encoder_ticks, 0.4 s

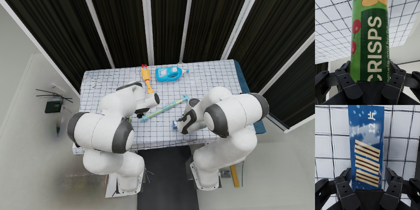R joints 8 1 7 -172 1 173 59, 291 -171 35, -1 0 -100, -100 0 1, 64. L joints -18 -7 -1 -156 60 114 -1, 358 307 177, 8 81 -58, -97 20 15, 68. Camera -143 45 1187, 47 0 -88, -5 -100 -2
2140,2059,2124,88,2054,4017,2724,64,1846,1965,2037,270,2730,3344,2034,68

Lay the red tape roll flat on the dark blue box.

2145,1884,2129,73,2110,3857,2679,69,1810,2032,1985,286,2697,3230,1873,27
